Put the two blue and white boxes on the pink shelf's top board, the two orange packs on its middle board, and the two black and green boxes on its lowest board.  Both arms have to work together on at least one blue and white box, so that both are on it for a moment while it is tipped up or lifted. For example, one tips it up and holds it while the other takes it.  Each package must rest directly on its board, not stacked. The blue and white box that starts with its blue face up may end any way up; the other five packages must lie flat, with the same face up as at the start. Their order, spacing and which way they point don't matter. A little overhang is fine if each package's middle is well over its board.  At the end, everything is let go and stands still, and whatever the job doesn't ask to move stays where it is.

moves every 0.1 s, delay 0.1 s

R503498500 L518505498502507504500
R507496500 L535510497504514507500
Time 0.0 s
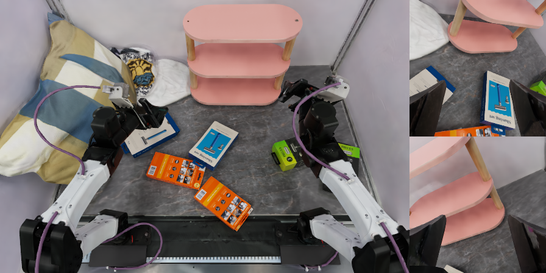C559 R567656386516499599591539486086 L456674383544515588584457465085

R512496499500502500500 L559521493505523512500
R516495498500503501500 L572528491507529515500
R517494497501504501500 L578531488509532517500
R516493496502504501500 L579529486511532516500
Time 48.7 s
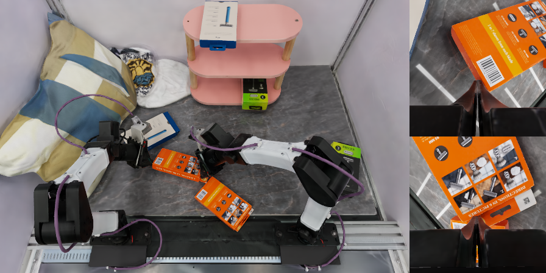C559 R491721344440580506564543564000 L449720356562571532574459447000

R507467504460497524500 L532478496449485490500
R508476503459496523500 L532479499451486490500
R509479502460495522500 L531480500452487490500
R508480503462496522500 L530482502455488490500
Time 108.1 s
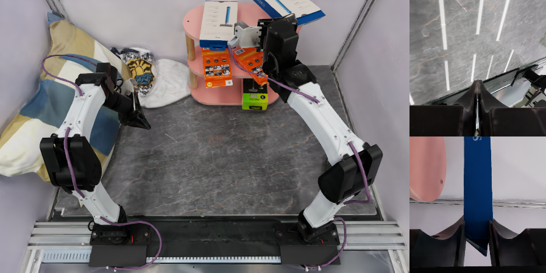C559 R555625419515507599499400507027 L447693376551584516584447514000

R500521515506499503490
R499518516507499503490
R498516513506499503490
R497516510505498502490
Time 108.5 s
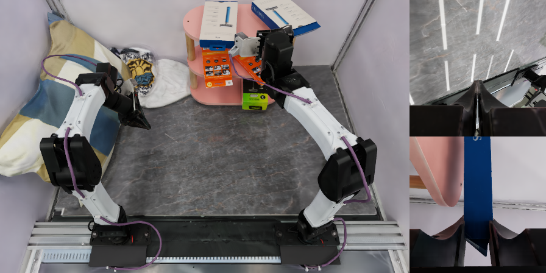C559 R556636422516507598499400508027 L447693376551584516584447514000

R497511506504498502506
R497507504504498502500
R497507504502498501519
R497507504501498501518
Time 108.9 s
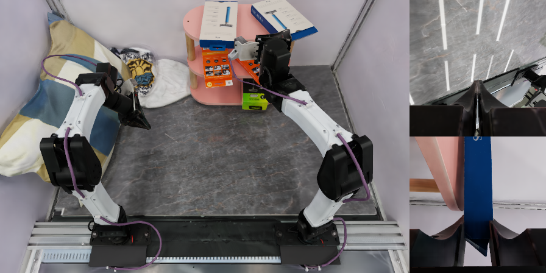C559 R556640423516505598499400505029 L447693376551584516584447514000

R497507503501498500537
R497506503501498501524
R497507499500498500527
R497507496500499500511
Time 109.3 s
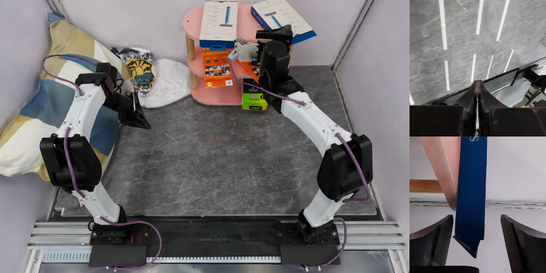C559 R556641423516504599500400504068 L447693376551584516584447514000

R496507486499499500508
R495503477
R495497465
R492492457502499502500
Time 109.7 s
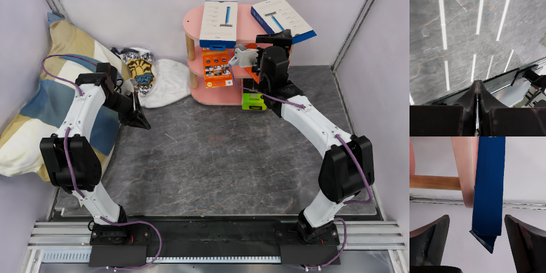C559 R557645421517507598498400507077 L447693376551584516584447514000

R489492454503499502500
R488495456502498502500
R491500470
R494502484
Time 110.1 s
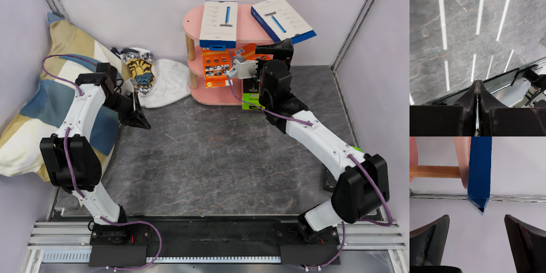C559 R554642408514505599499400505077 L447693376551584516584447514000

R497503494
R497506498
R497506498
R496506498
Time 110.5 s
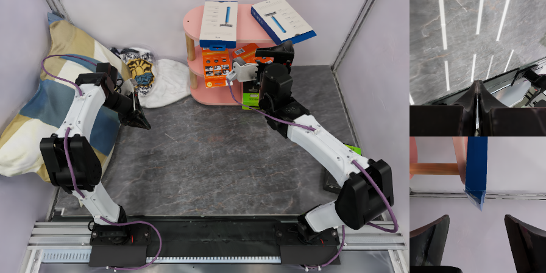C559 R554641405515504599499400504077 L447693376551584516584447514000

R496505498
R497502499
hold
hold
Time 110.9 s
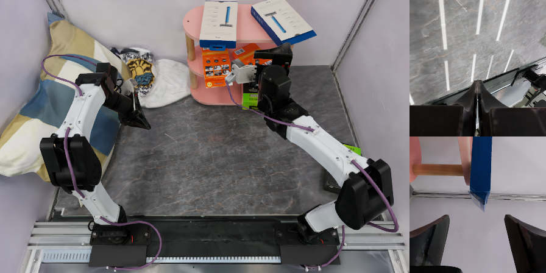C559 R553643405514505599499400505077 L447693376551584516584447514000

hold
R504507489497504503500 L503498501501499500500
R507515478493507506500 L507497502502498500500
R523531469487514514500 L528495497508500502514
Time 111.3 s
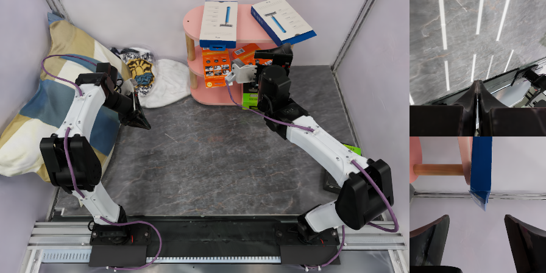C559 R553643404515506599501400505077 L448693376551584516583447514000

R539543466483519520500 L548494492514503503509
R553555469480523524500 L563494483520507505525
R559563472478525525500 L566492482525509506515
R562566476477527525500 L561494486528508506531
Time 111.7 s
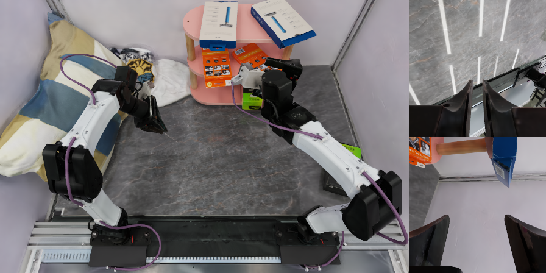C559 R562652396526521594522404516077 L464692371552583520585447501019

R559565477477526526500 L557497490528507506519
R552559480478525527500 L554499493528506506530
R546556484479524528500 L553498495528505506517
R541554487479524529500 L551496496529505505525
